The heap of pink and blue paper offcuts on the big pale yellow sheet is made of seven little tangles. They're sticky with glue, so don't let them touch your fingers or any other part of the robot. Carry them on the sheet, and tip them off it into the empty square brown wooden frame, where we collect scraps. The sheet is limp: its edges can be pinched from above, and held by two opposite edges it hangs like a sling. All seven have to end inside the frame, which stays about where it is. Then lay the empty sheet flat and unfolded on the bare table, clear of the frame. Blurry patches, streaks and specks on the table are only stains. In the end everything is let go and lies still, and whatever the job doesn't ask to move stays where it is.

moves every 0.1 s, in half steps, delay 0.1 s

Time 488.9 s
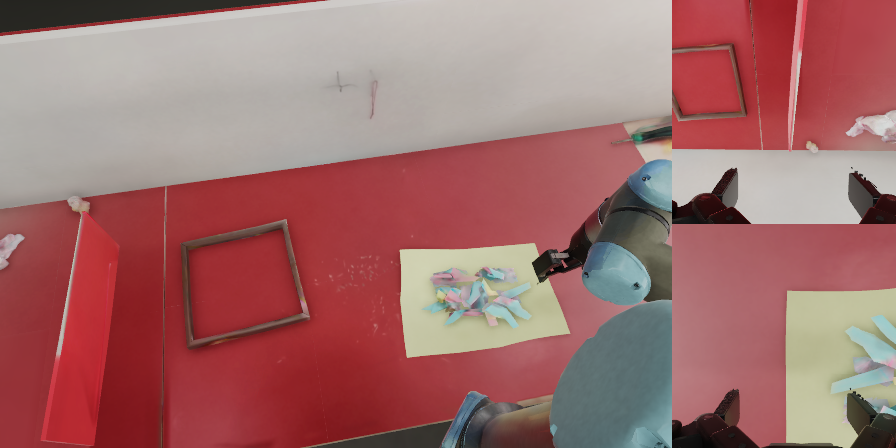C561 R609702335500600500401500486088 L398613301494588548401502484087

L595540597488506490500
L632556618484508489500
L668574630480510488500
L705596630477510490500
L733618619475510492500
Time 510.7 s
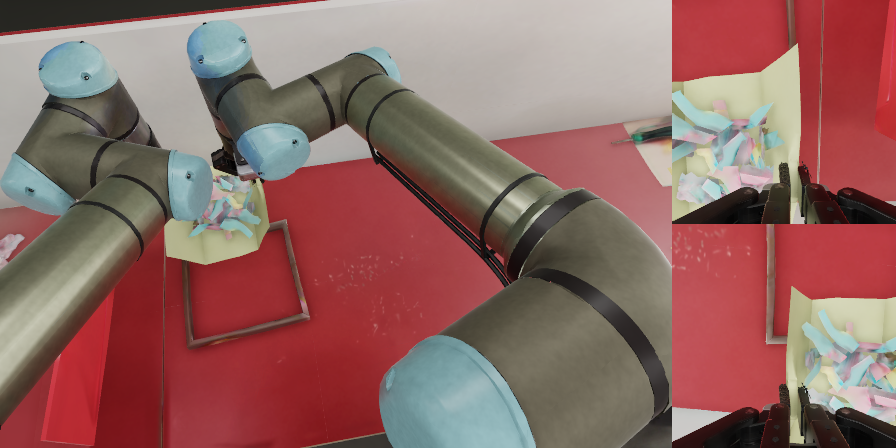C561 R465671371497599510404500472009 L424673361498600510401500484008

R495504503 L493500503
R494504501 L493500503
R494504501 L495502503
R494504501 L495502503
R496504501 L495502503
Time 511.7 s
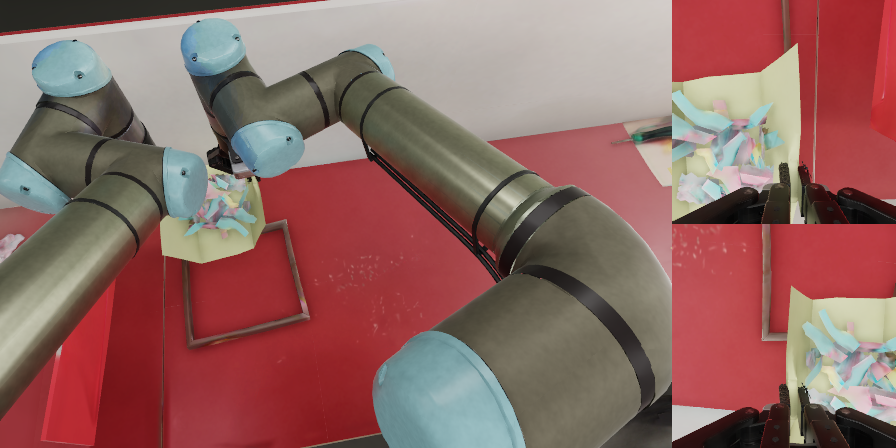C561 R463671372497599510404500472009 L422673362498600510401500484008

R500504500
R500504500
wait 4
R497502491506498501492 L505498495506500501492
R496502485512498502492 L510498488512500502492
R494500477516498503492 L516496480518500503492
R494496479515500505492 L516496480517500505492
R494496477515500505492 L514496480515500505492
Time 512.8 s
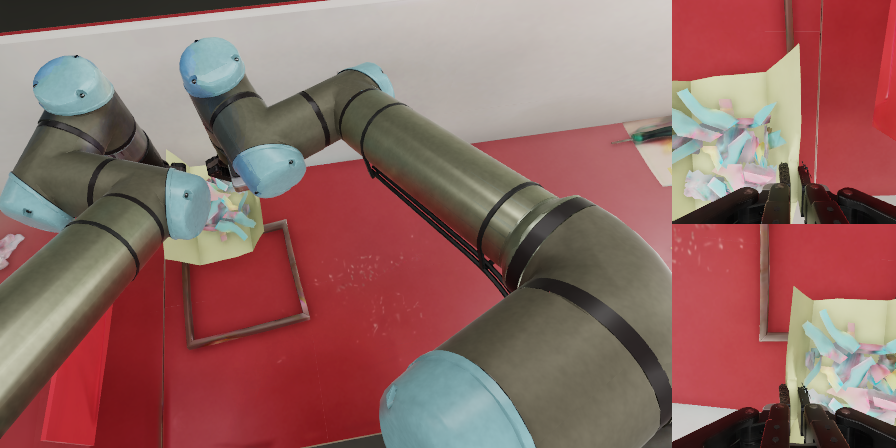C561 R462673369496598518404501472009 L424673360496598518401499484008

R497496479515500505492 L514496480515500505492
R497494481513500504492 L511494482514500502492
R499494484511500504492 L511494484514500502492
R500492486510500502492 L506496487511500504492
R502492486512500502492 L506496487510500504492
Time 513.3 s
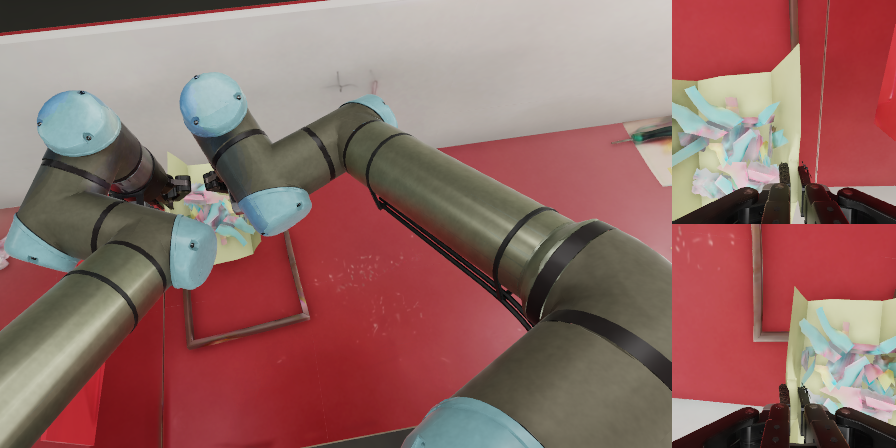C561 R461673365493596527404501472009 L426672356494596528401498484008

R502492488512500502492 L504496489510500504492
R502492488511500504492 L504494489510500502492
R502492490510500504492 L504496489512500502492
R502492488510500504492 L504494489510500502492
R502492488510500504492 L504496487510500502492
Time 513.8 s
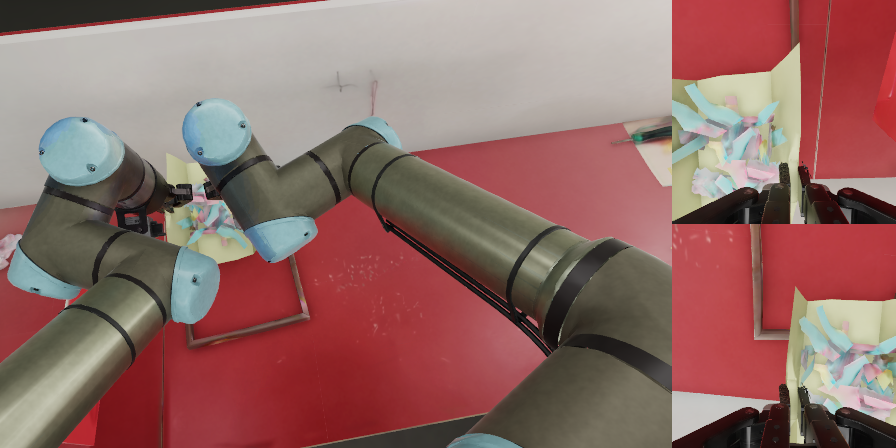C561 R462672362491593534404501472009 L426671354492593535401498484008

R502490488510500502492 L504494487510500504492
R502490488512500502492 L504496487511498504492
R502490488512500502492 L504494489511498504492
R504492489511500504492 L504496489512500502492
R504492490511500504492 L504494489510500502492
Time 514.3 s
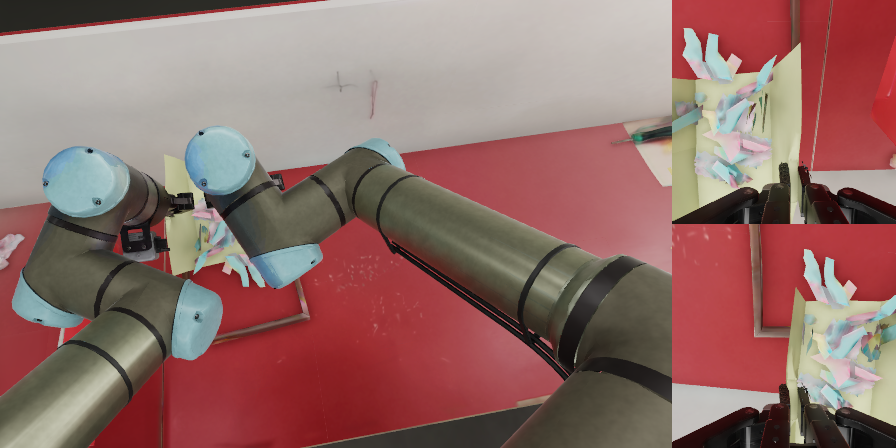C561 R462671360490590542404502472009 L427670351489590542402496483008

R504492490510500504492 L504496489510500502492
R504490489510500504492 L502494488508500501492
R506490491510500504492 L502496488510500502492
R506490491511500504492 L500494488511500504492
R509492497512500502492 L495496491511500504492
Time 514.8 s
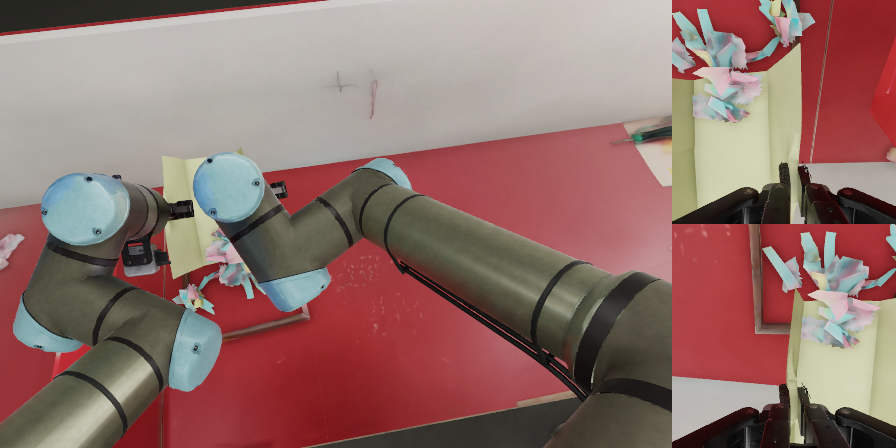C561 R464670358487586549404501472009 L427669349488586549402496483008

R510494502512500502492 L491498494511500504492
R515496509508500501492 L484500501508500501492
R516496513506498503492 L479502503506500501492
R517496519 L476502508
R515498521504500501492 L478504508504500501492
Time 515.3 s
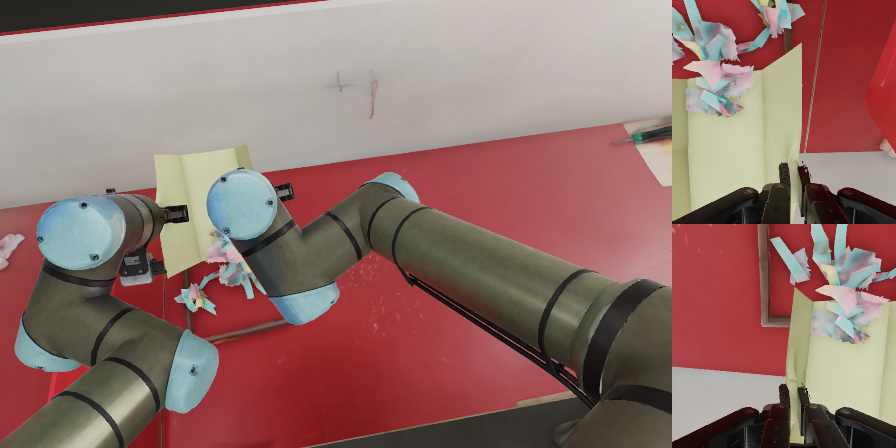C561 R466670359486583554404502472009 L425669349487583555402496482008

R514498523 L478504510
R512500522504500501492 L480502511
R509500516 L485502507
R506500515 L488498510502500500492
R505500517502500500492 L488498512504500501492
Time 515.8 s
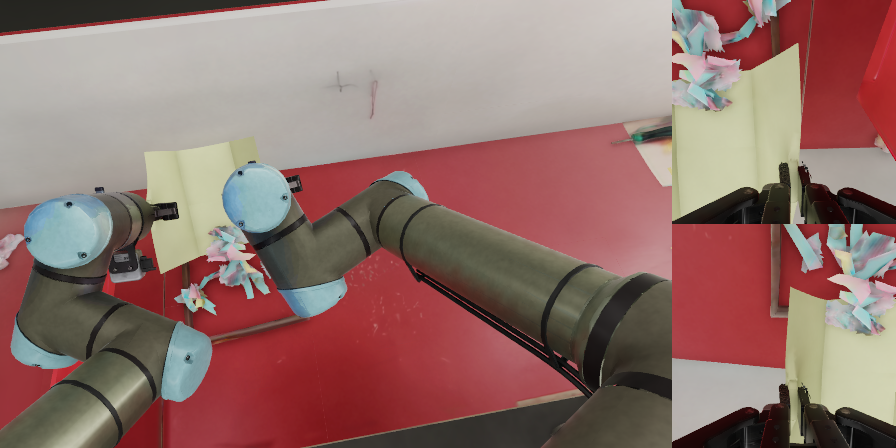C561 R469670363485582556404502472009 L420670351486582556402496482008

R506498521 L485500514
R504498515 L490500510
R505492519502500500492 L488492512
R504486523 L485484516502500500492
R508472526 L483474517
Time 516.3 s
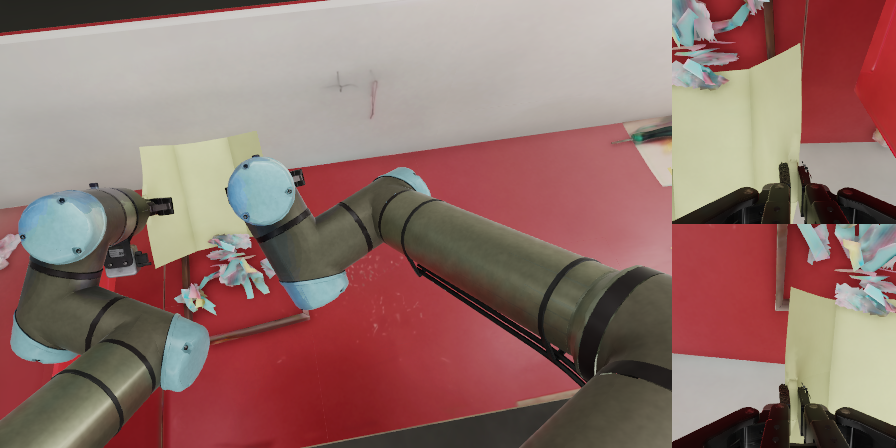C561 R470669367485581557404502472009 L417669354486581557402496482008

R507466519 L486468512
R507474509 L491476507
R501484504 L496486501
R500494500
R500496500
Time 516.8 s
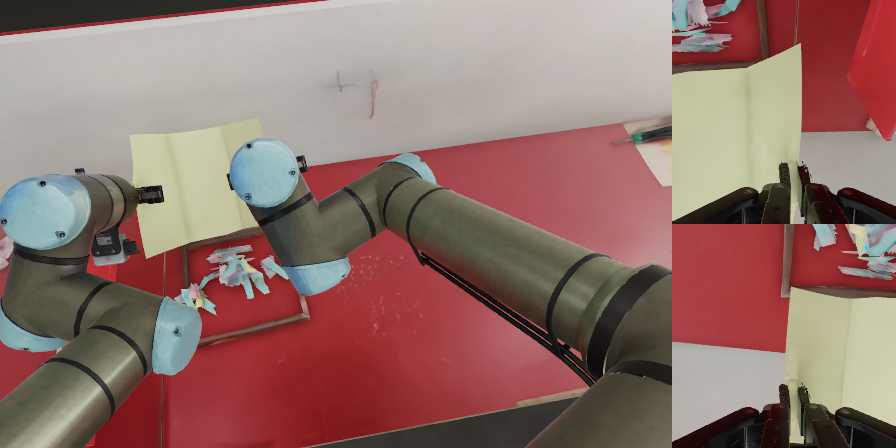C561 R471665370485581557404502472009 L415664356486580558402496482008

R500496500
R500496500
R500496500
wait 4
R513502498496502499492 L511504498496500499492
R523504496492502499492 L521506495492500499492
R533506496490502498492 L531506495490500498492
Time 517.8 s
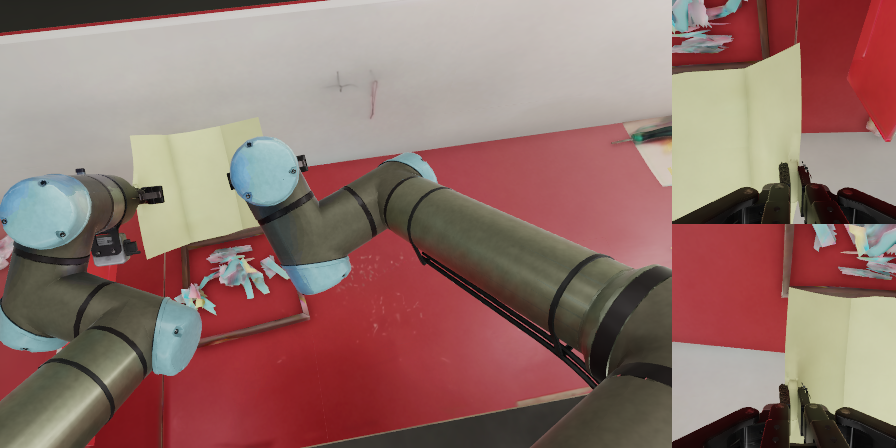C561 R472665369485581556404502472009 L416665355486581557402495482008

R534508494490500498492 L531506495490502498492
R534510494490500498492 L531506495490502496492
R534508494490500498492 L529506495490502496492
R532508493490500496492 L529508495490500496492
R534508494490500496492 L529508495490500498492
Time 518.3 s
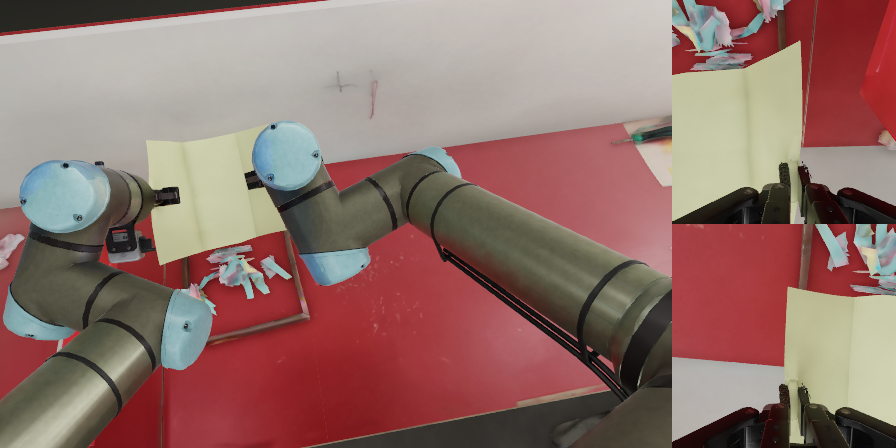C561 R479666368487586550404501472009 L423666354488585550401496483008

R534508494490500496492 L529508495490500498492
R534508494490502498492 L531508495490500498492
R534508494490502498492 L531508495488500498492
R534510494488502498492 L531508495489500496492
R534508494489500496492 L530508493490502496492
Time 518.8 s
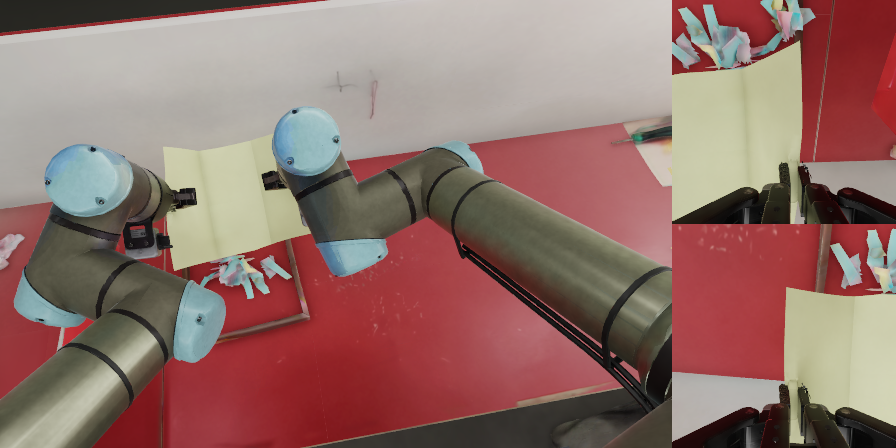C561 R486668367489589543404501473009 L429668353489590543401496483008

R532508493490500496492 L530510493490502496492
R532506493492500497492 L529508495490500498492
R534508494490500498492 L531508497490500498492
R534508494490500498492 L531508495490500498492
R534510494490500498492 L532510493490502498492
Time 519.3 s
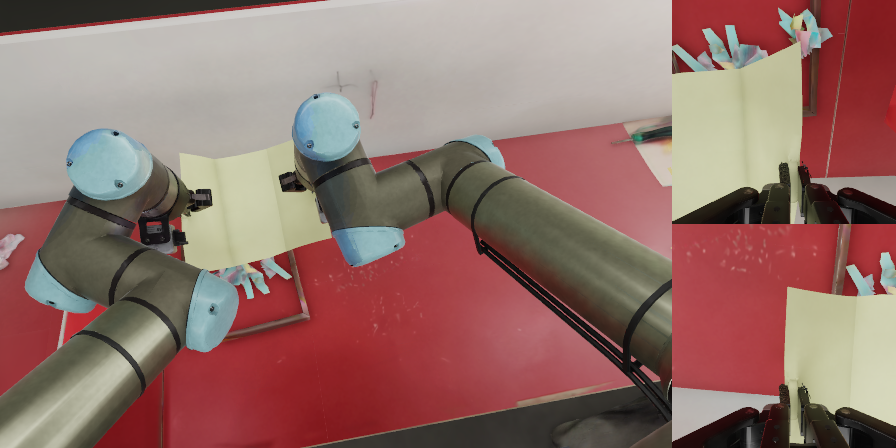C561 R493669365491593536404501473009 L436669351491593536401497484008

R532508493490502498492 L530508493490500498492
R534510492490502496492 L529510495490500496492
R534508494490502496492 L529508495490500496492
R532508493490500496492 L529510495490500496492
R532508493490500498492 L529508495490500498492
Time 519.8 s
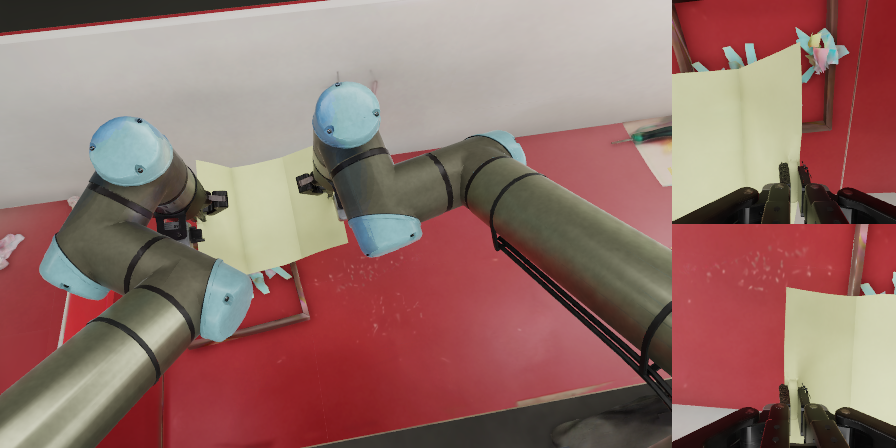C561 R501671363493596528404501474009 L443671349493596529401498485008

R531508495492500499492 L529510495490500498492
R533510496492500499492 L529510495490502498492
R534512494490500498492 L529510495490502498492
R532510491490500498492 L529510495490500498492
R532510493490502498492 L531510495492500499492
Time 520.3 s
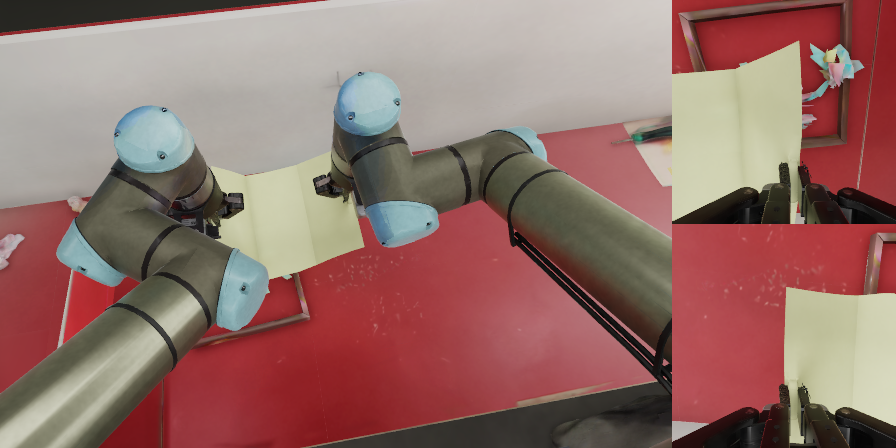C561 R508673362494597522404500474009 L448673348495597522401498486008

R532510493492502497492 L532510493492500497492
R534510494492500497492 L529510495492500497492
R532510493494500497492 L527510495492500497492
R534510494 L527512495
R532512493496500499492 L529512495496502499492
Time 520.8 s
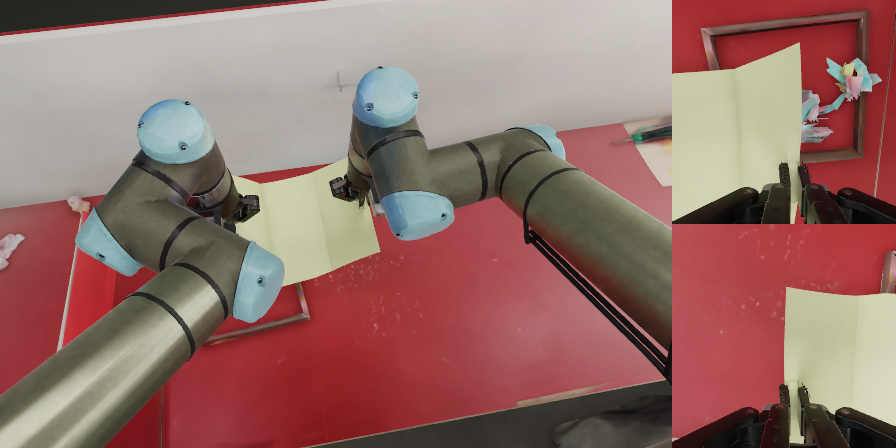C561 R515675361496599517403501474009 L455675347496599516401499485008

R534510494 L529512495
R531512495496500499492 L529512495496500499492
R532512493 L529510495
R531512495496502499492 L529512495496500499492
R532510493 L527512495
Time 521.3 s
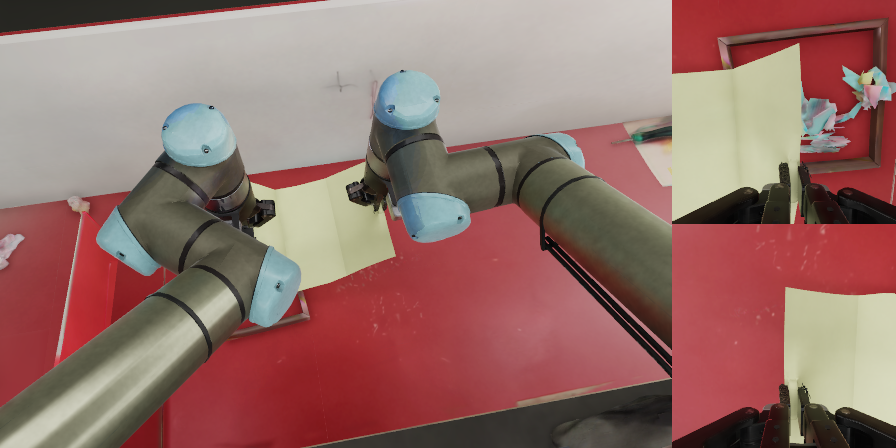C561 R522677360497599514403500474009 L461678345497599514401499486008

R531510495496500499492 L527512495496500499492
R532512493496500499492 L529512495496500499492
R532512493 L529512495
R532514493496500499492 L529512495496502499492
R532512493 L527512495
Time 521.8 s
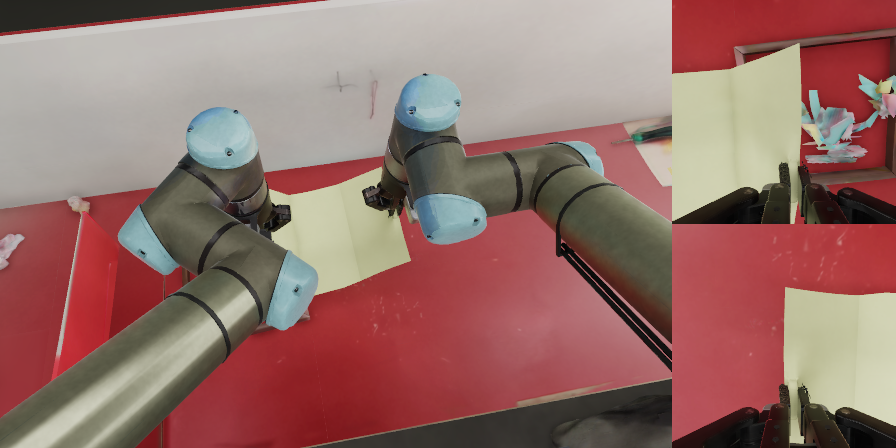C561 R529680358497599512403500475009 L468680344497599512401499486008

R531512495496500499492 L529512495496500499492
R532512493 L529512495
R532512493496500499492 L529512495496500499492
R532514493 L527512495
R532514493496500499492 L527512496496500497492
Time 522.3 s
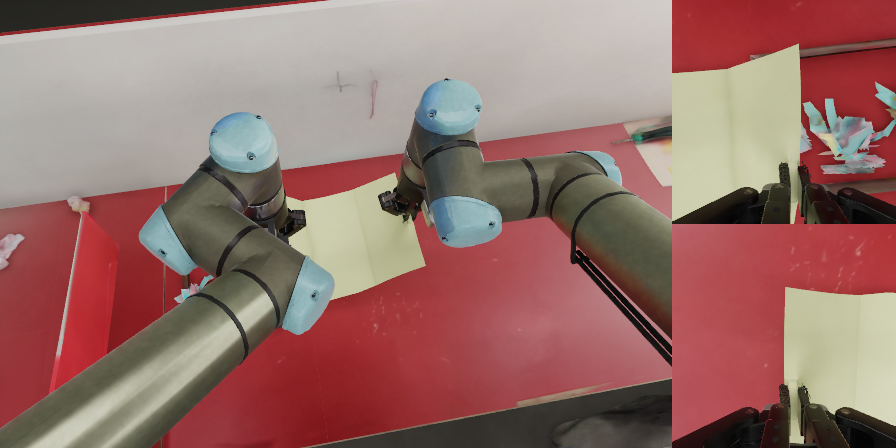C561 R535682357497600509403500475009 L473682343497600509401499486008

R532514493496502499492 L527514495496500497492
R532512493 L527514496
R532512493496500499492 L529512495496500499492
R531514495 L529512497
R529514495496500499492 L529512495496500499492
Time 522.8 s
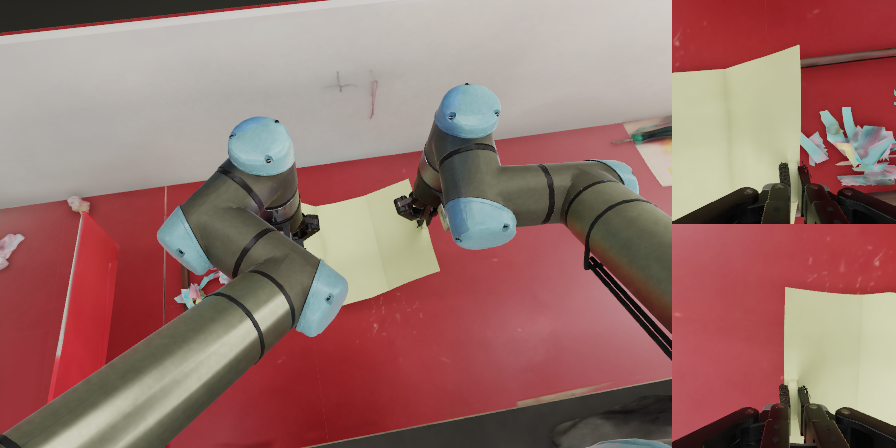C561 R542684356498600507403500475009 L479685342499600507401500486008

R530514493 L527514495
R530512493496502499492 L527514495496502499492
R532514493496500497492 L527514495
R531516495494500497492 L527514495494500499492
R532518493 L527514495
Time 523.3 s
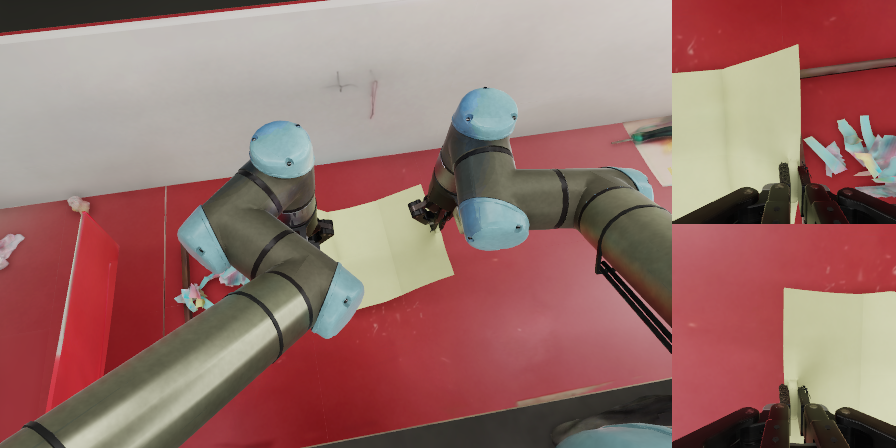C561 R549687355499600505403500475009 L485688340499600504401499487008

R532518493494500499492 L527514496494500499492
R532516493 L527516495
R532514493494502499492 L527514495496502497492
R532518493 L527516495
R530518493 L525516494
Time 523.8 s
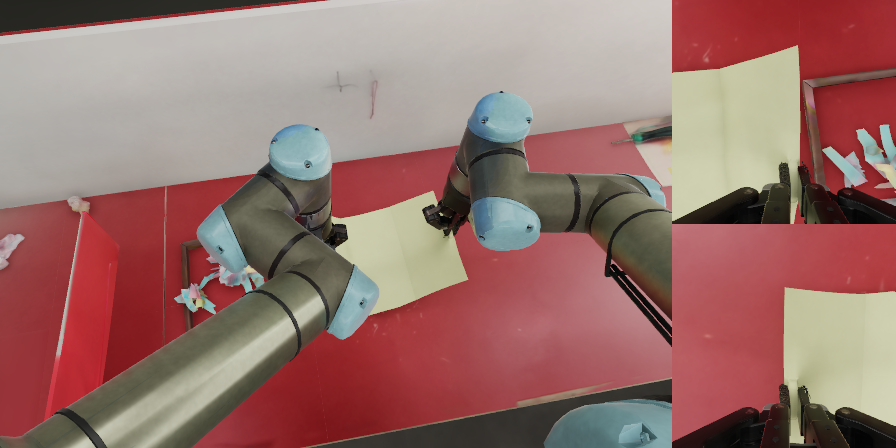C561 R556690353500600501403500476009 L491691339500600501401500487008

R529520495 L525518494
R529518495 L525516496498500500492
R527516495 L523516496
R527518495 L523516496
R527520495 L521518495
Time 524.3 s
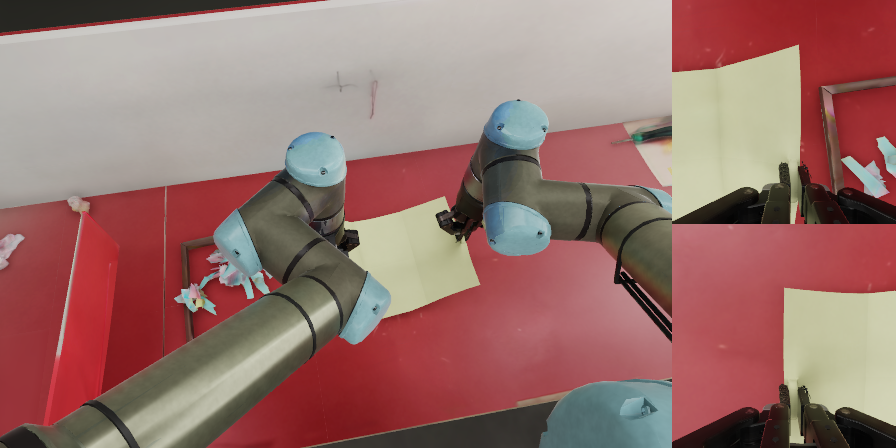C561 R562694352500600500403500476009 L496694338500600500401500488008

R529522495 L523520496
R527522495 L523522496
R523520496 L519518495
R523520496 L517520495
R523524496 L515522494
